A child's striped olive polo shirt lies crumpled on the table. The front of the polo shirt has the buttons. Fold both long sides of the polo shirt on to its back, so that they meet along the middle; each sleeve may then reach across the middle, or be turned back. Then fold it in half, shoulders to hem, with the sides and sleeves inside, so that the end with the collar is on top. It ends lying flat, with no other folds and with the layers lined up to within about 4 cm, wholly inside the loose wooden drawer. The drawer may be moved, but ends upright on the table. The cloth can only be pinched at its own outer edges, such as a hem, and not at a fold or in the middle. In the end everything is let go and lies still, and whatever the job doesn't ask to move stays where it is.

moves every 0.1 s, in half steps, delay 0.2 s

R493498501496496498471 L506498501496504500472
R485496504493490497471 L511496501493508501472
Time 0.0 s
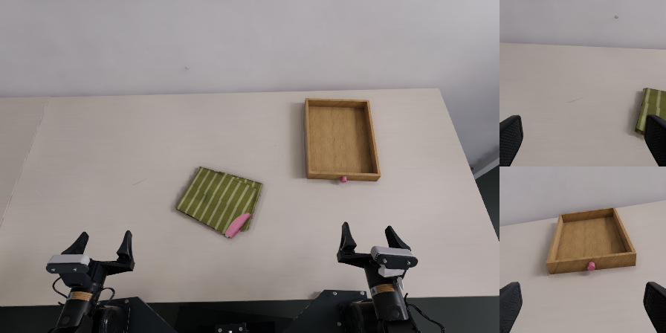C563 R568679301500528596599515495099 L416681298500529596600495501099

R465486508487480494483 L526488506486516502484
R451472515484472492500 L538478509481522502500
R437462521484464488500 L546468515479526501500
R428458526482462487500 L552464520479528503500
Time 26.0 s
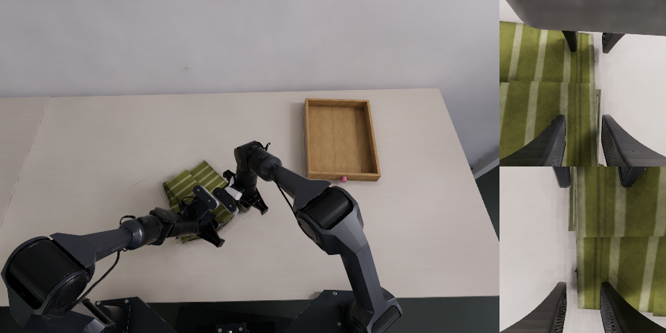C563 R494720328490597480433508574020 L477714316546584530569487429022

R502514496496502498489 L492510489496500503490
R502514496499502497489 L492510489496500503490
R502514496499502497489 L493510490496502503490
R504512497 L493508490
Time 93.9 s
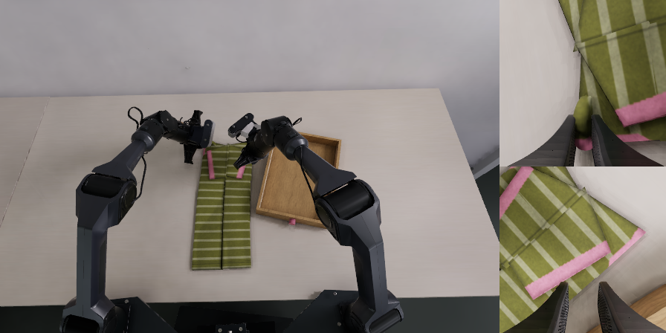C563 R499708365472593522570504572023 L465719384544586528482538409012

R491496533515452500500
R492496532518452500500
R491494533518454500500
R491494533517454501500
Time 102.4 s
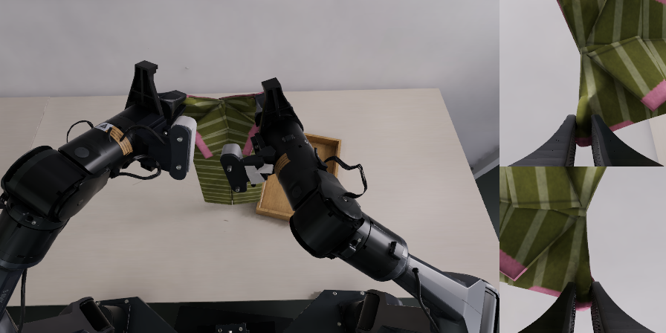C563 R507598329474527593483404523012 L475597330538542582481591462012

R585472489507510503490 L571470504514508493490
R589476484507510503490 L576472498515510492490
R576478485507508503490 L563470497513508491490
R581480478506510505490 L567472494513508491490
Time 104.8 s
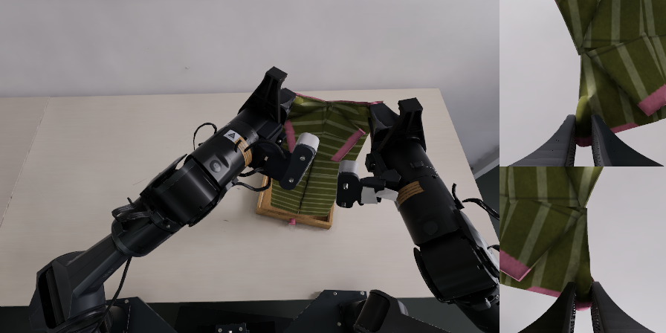C563 R547594320491520597484403519011 L516595328554530579478595479012

R510484493504500506490 L501480498505500494490
R506488496 L501482498503502495490
R503490499 L501488498
R503494499 L500494500
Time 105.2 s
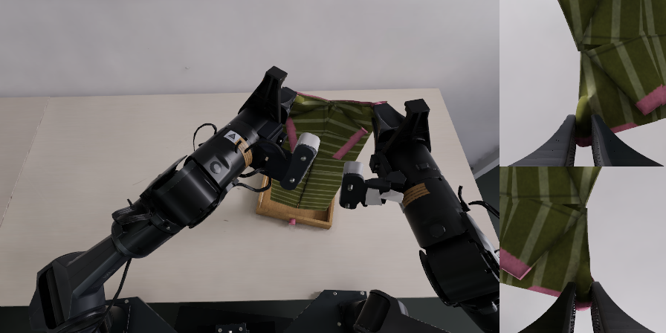C563 R548593319491519598486403518011 L516594327554528579479596480012

R501496498
hold
hold
hold
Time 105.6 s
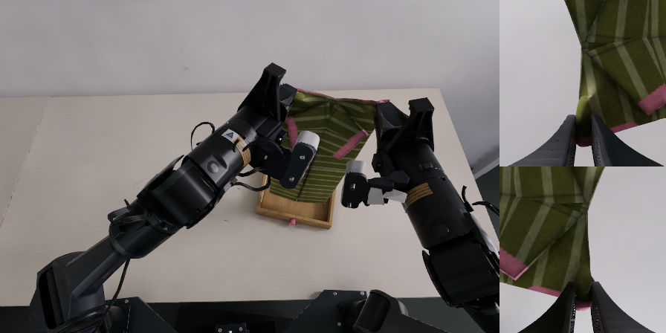C563 R549593319491518598487402517011 L516592327555526580481596481012

hold
hold
hold
hold
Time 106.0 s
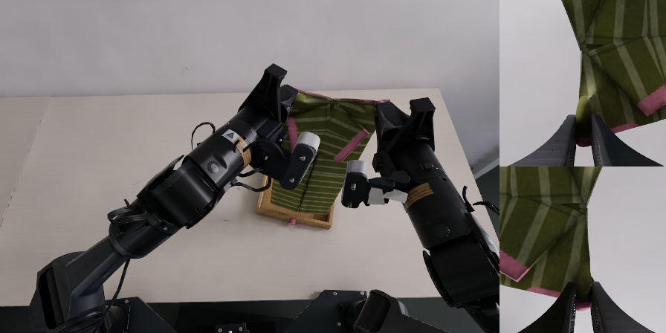C563 R549592319491518598487402517011 L517592327555527579480596481012

hold
hold
hold
hold
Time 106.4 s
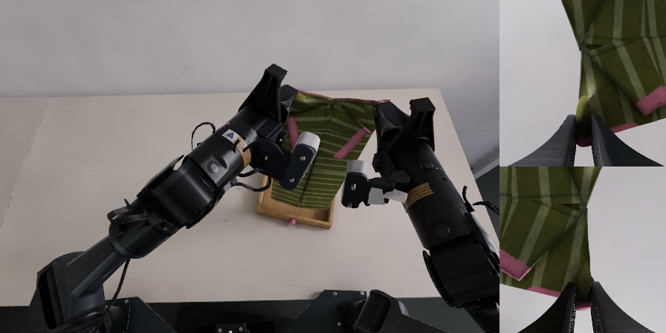C563 R549592319491518598487402517011 L517592327555527579480596481012

hold
hold
hold
hold
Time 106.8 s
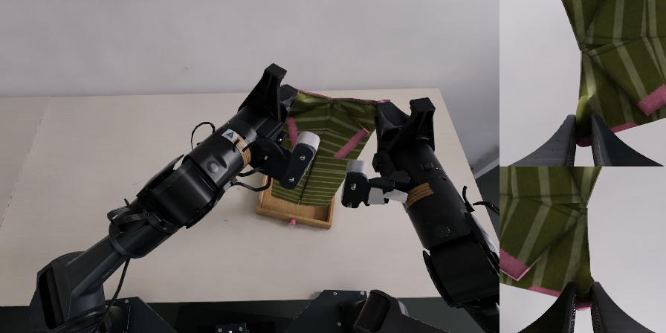C563 R549592319491518598487402517011 L516592327555527579480596481012

hold
hold
hold
hold
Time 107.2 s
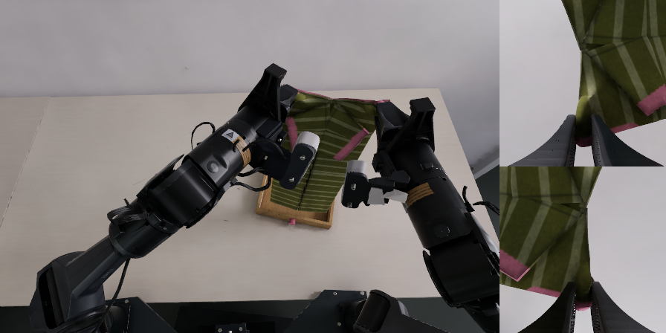C563 R549592319491518598487402517011 L516592327555527579480596481012

hold
hold
hold
hold
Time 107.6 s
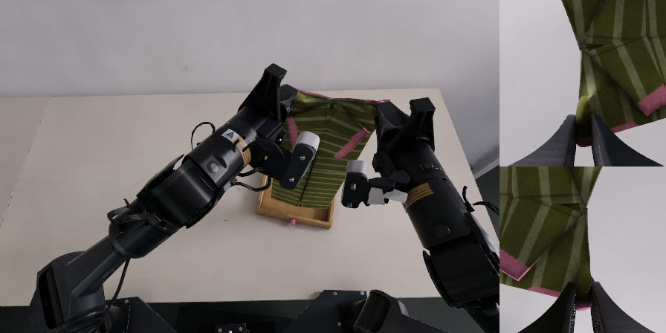C563 R549592319491518598487402517011 L516592327555527579480596481012

hold
hold
hold
hold
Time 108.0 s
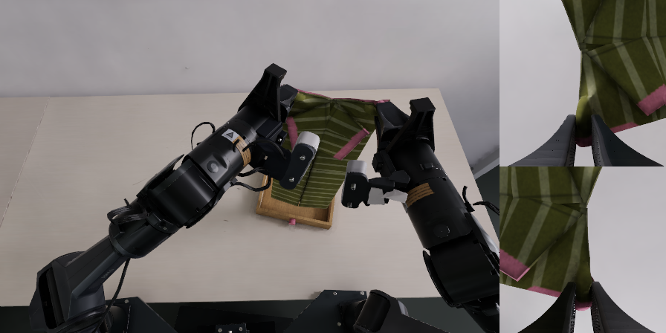C563 R549592319491518598487402517011 L516592327555527579480596481012

hold
hold
hold
hold
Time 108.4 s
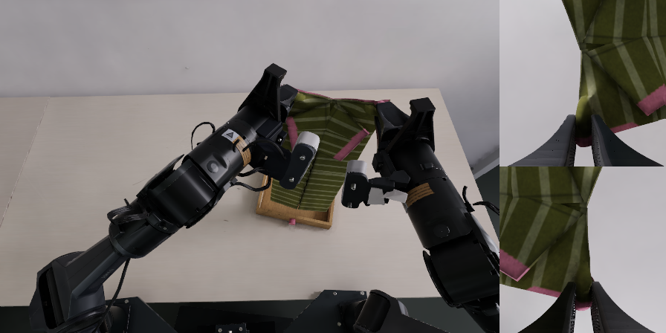C563 R549593319491518598487402517011 L516592327555527579480596481012

hold
hold
hold
hold
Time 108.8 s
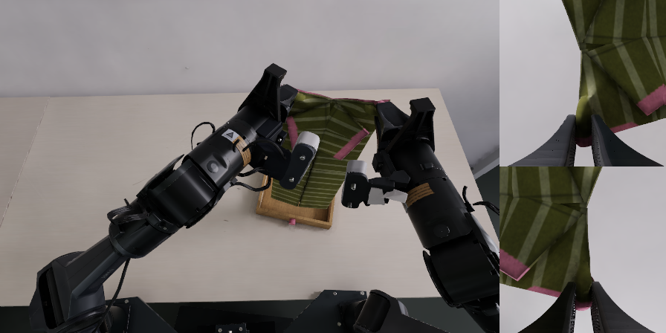C563 R549593319491518598487402517011 L516592327555527579480596481012

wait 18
R500512504496500500490 L501512503497498501490
R501522507490502502490 L502524505495498502490
R500550518480502504490 L503550517485498504490
R499572526471504504490 L504570524480498506490
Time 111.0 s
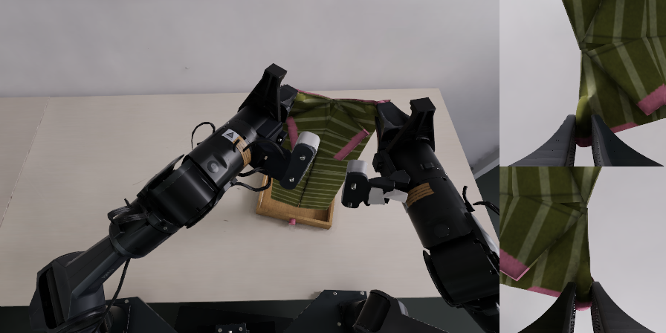C563 R549593319491519598488402518012 L517593327555527579480596481012

R493560523477500502490 L501552521483498503490
R492562532479500501490 L509558528485498504490
R494568546479500501490 L511562538485498504490
R494566546482500500490 L510560540486498502490
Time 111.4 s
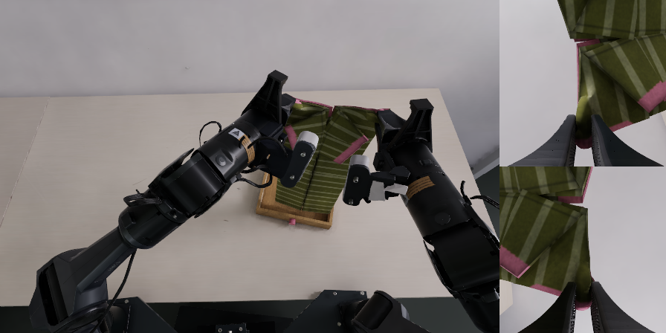C563 R552600321494530595493405530012 L517602330553536577477593473012

R495570553481500502490 L512564545488498503490
R497570558481500502490 L514564551489500504490
R500564557483500503490 L514558546490500502490
R501568560483498503490 L515562549492500503490
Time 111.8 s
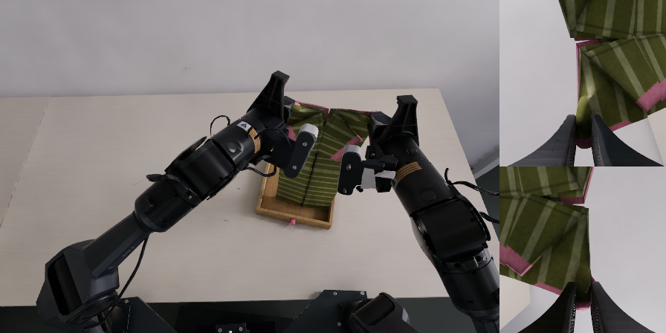C563 R553610328496539592495408539012 L518611337551542575476591465012

R502574563485498504490 L516564551492500503490
R502564556488498503490 L515558549495500502490
R503564559488498503490 L516560551495500502490
R504566562487498505490 L516558551495500502490
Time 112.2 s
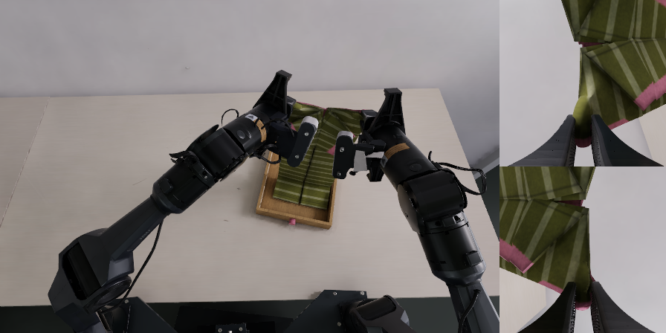C563 R555621337497548588497412548012 L520622346550547573475588460012

R506562558489498506490 L515552549
R505566560489498506490 L514552551
R509568562489500506490 L515550553
R509562557491500505490 L515544549499502497490
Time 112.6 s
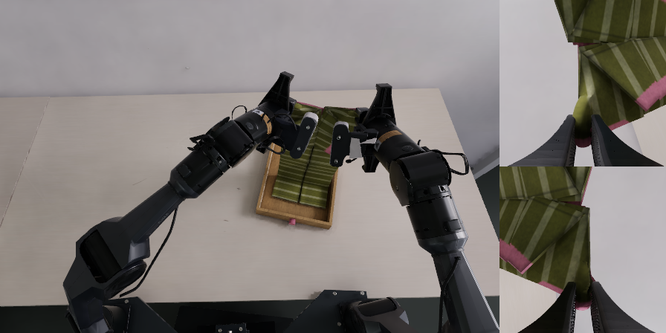C563 R556630345496554584498416554011 L522632354548550572474586457012

R510566560491500505490 L516548551
R509566562493500506490 L517550554502502496490
R509562557493500506490 L515542549
R510564558493500506490 L516546551506502496490
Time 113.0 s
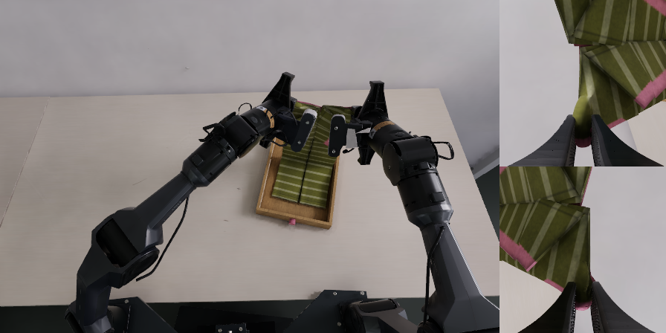C563 R558640354496558581500419558011 L524642363549551571473586456012

R512566559494500504490 L517546552509502495490
R512560554494500504490 L517540550509502495490
R510554549 L515536544509502495490
R508544544 L511530538509502495490
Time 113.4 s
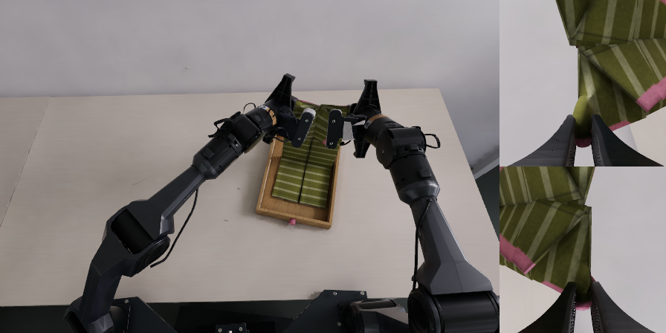C563 R560650363495562578501422562011 L527652371550549572474587458012

R508534539500500504490 L510522531509502495490
R508528535 L508516526506502496490
R507522528 L508512521506502496490
R505516522501502503490 L506504516
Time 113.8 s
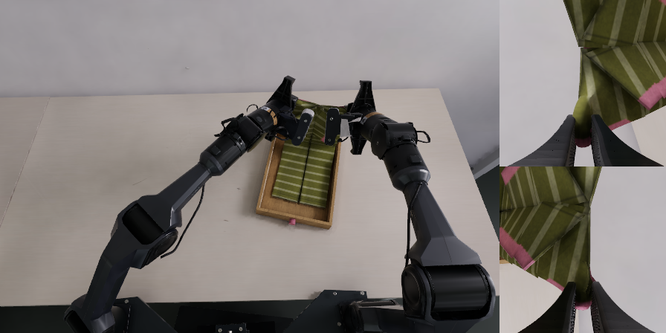C563 R561658369494564577501423564011 L528659378551546573475589461012

R506512520 L506500511
R506512520 L506498511
R507512519 L506500511504502495490
R507514519501502503490 L505502513504502495490
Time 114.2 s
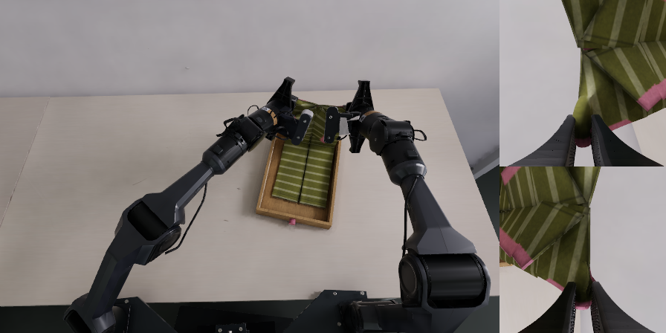C563 R562660371494565576502424565011 L529662380551545573475589462012

R505512518 L504502511
R505508513 L504500506
R504502511 L503496504
R505500509 L502490501
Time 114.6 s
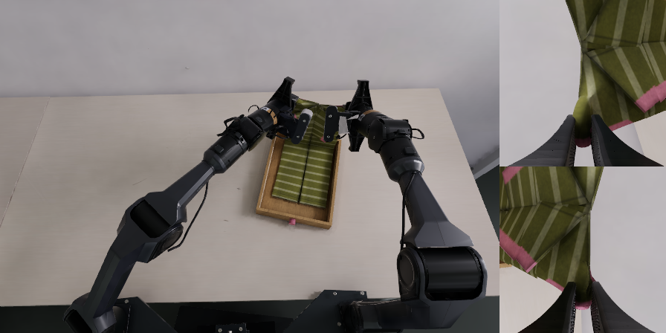C563 R562662373494565576502424565011 L529663382552543573476590464012

R503500508 L502488501
R504500506 L503488499
R504502506 L503488499
R502502505 L501492498
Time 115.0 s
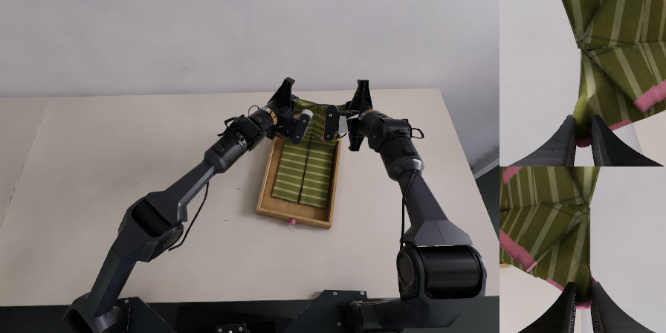C563 R562662374494565576502424565011 L529664382552543573476590464012

L500492500
L500494500
hold
hold
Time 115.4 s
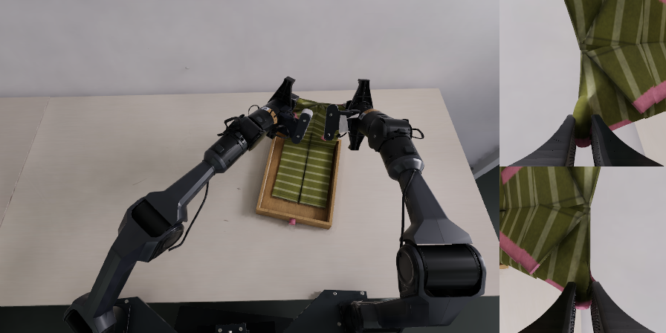C563 R562663374494564576503424564011 L530663383553543573477590464012

hold
hold
hold
hold
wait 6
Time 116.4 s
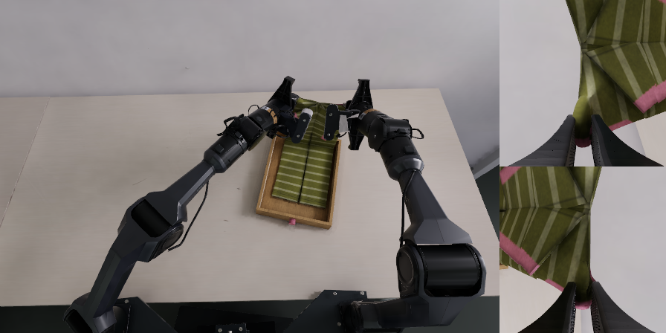C563 R562663374494564576503424564012 L530663383553542573477591464012

hold
R496508485496500503490 L496510485495498502490
R491516472494502504490 L491518472489496504490
R484530449491502505490 L486534449480494506490
R478536434490504507490 L482550434472492509490
R480530440491504505490 L488550435473494510490
R480534440491504505490 L489558433472494509490
